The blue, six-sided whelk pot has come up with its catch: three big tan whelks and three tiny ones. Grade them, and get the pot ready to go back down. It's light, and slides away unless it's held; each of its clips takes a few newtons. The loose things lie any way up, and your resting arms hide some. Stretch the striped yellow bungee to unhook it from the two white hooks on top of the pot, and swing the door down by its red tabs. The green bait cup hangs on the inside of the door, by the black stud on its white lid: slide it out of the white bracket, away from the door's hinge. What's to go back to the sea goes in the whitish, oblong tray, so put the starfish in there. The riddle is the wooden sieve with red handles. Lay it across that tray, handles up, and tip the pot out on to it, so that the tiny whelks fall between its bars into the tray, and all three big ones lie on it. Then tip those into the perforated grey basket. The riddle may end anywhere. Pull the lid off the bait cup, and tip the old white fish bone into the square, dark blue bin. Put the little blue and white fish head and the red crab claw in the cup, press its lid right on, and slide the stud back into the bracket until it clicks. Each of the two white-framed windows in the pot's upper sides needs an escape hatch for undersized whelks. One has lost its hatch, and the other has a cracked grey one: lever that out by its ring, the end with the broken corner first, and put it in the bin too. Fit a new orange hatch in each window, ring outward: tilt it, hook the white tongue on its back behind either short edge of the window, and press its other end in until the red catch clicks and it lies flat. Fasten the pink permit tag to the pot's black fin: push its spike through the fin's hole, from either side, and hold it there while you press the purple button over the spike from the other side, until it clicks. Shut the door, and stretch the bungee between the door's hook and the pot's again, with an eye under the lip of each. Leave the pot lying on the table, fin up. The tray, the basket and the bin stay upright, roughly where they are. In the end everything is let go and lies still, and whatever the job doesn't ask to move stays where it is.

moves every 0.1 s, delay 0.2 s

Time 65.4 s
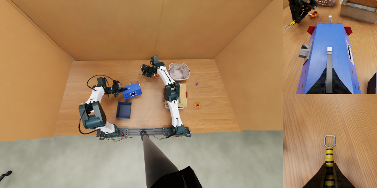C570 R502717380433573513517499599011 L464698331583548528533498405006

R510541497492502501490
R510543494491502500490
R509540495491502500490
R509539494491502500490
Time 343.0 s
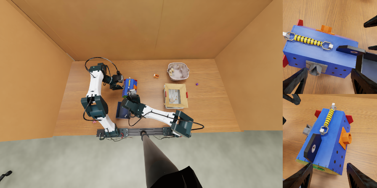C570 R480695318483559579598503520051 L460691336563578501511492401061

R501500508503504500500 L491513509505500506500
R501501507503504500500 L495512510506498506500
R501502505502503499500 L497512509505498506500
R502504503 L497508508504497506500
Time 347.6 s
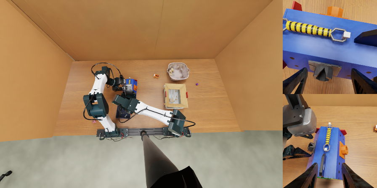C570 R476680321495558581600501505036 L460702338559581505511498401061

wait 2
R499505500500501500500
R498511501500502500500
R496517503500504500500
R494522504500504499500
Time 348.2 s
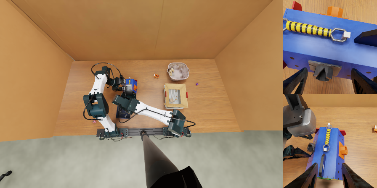C570 R476681321496558582600501504036 L460702338559581505511498401061

R491522505500505500500
R489518506501506500500
R489515507502506501500
R491516506502506501500
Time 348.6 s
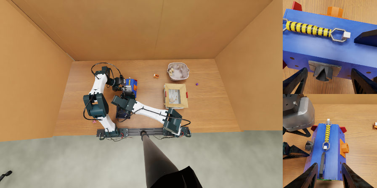C570 R474686323500558582600500500036 L460702338559581505511498401061

R495518506501504500500
R498518505
R499518505
R501520506
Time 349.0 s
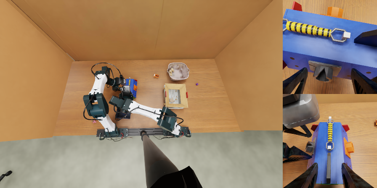C570 R471690324503557582600500496036 L460702338559581505511498401061

R504521505
R507525504498501496500
R508526504498501496500
R508525505498501496500
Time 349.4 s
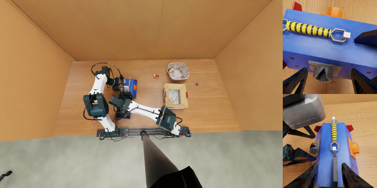C570 R469691325501556583600504496036 L460702338559581505511498401061

R508526505498501496500
R508526505498501496500
R509527505498501495500
R509524504498501495500
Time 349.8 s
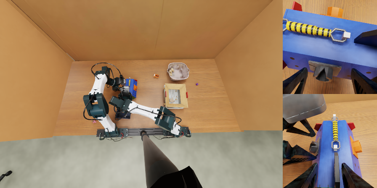C570 R469694325501555583600505496036 L460702338559581505511498401061

R510521504498501495500
R510518504498501495500
R509517504498501496500
R509516504498501496500
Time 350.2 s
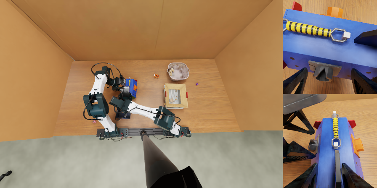C570 R469695325501555583600504496036 L460702338559581505511498401061

R509517504498501496500
R508514504498501496500
R506509503499500497500
R503504502
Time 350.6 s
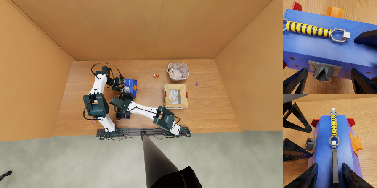C570 R471699326504556583600501495036 L460702338559581505511498401061

R500500500
hold
hold
hold
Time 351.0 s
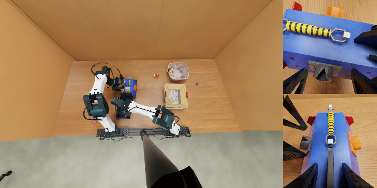C570 R471700326504556582600500495036 L460702338559581505511498401061

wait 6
R500498500500500501463
R500499500499500501463
R500499500499500501488
R499499500500500501495
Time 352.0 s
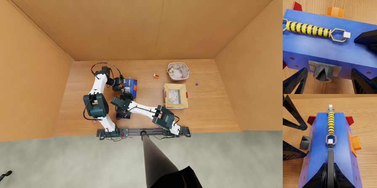C570 R471700326504556583600500495006 L460702338559581505511498401061

R499499500500500501495
R500499500499500501494
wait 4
R503499500500498501494
R507498500500495501494
R512499500500493500494
R514499499499492499494
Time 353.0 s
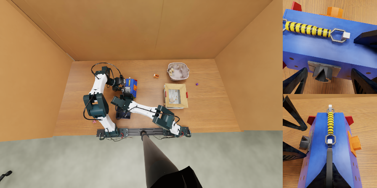C570 R472700327501556583600501497006 L460702338559581505511498401061

R514499499500492498494
R513499499500493498494
R512500500500494497494
R512500500501495497494
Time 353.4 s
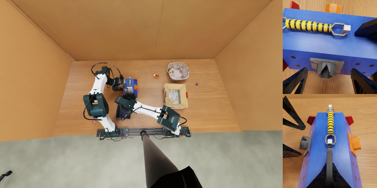C570 R475699326494557582600503506006 L460702338559581505511498401061

R513500500501495497494
R514500500501496498494
R512500500501498498494
R509500500
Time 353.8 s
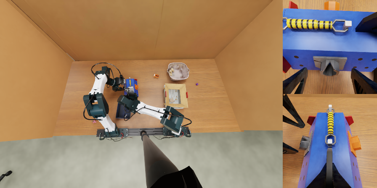C570 R477699326489558581599503511006 L460702338559581505511498401061

R507500500
R507500500
R507500500
R507500501
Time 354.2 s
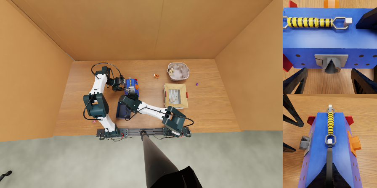C570 R478699326489558581599502513006 L460702338559581505511498401061

R506500501
R505500501
R504500501
R503500501
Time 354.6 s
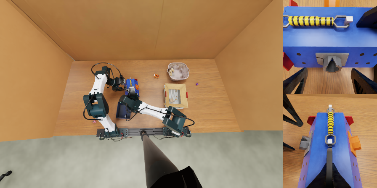C570 R478699326489558581599502513006 L460702338559581505511498401061

R502499501
R501499501
hold
hold
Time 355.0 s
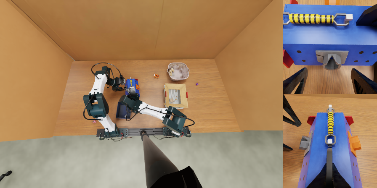C570 R479700326490557581599501512006 L460702338559581505511498401061

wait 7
L501503498
L503506497
L505509497
L507511494
L508511492
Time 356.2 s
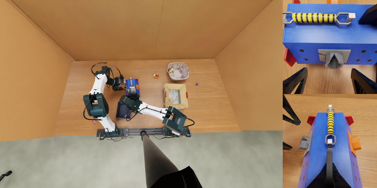C570 R479700326490557581599500512006 L460703340559581507511500401061

L508511492
L508511493
L508512493
L507511493497500500500
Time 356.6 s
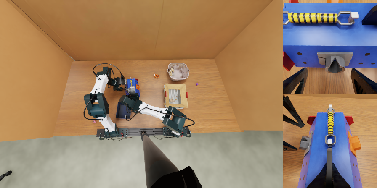C570 R479700326490557581599500512006 L462705340559581507511501401061

L505509492497500500500
L503507492497500500500
L502507492497499500500
L503507492497499500500
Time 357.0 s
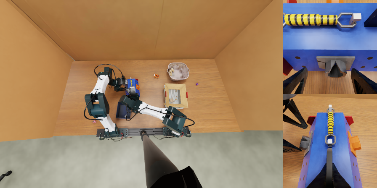C570 R479700326490557581599500512006 L463706340559581507511501401061

L503506492497500500500
L502503495
L501500497
L500500498
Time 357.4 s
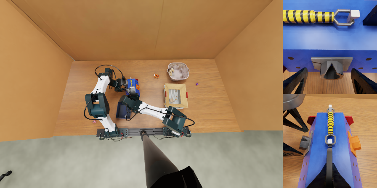C570 R479700326490557581599500512006 L463707338559581506511499401061

hold
hold
hold
L500499500500500500460
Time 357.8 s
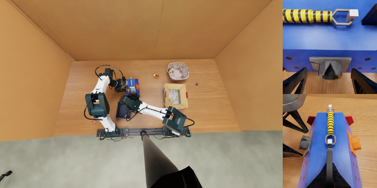C570 R480700326490557581599500512006 L464708338559581505511498401061

L500499500500500500460
L500499500500500500460
L499499501500500500472
L499499501500500500472
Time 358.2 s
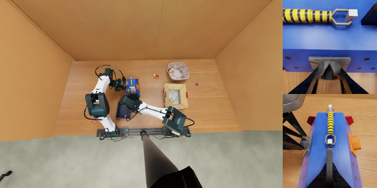C570 R480700326491557582599500511006 L464708338559581505511498401028

L499499501501500500472
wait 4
L499499500502496500490
L499499499504493500490
L498498497505491501490
L498498496504489501490
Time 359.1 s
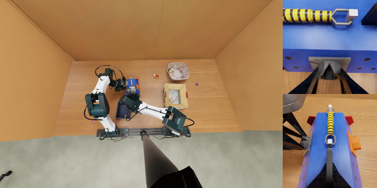C570 R480700326491557582599500511006 L464708338559580508513501401028

L498498496503488501490
L497498496503488501490
L497498497503488501490
L497498497503488501490
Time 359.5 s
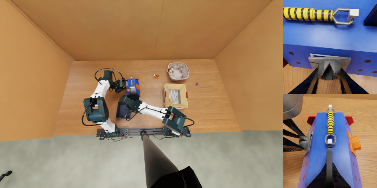C570 R480700327491557582599500511006 L463707338557580521524509403028

L497499497503488501490
L497498497503488501490
L498499497502491501490
L499499498500494501490
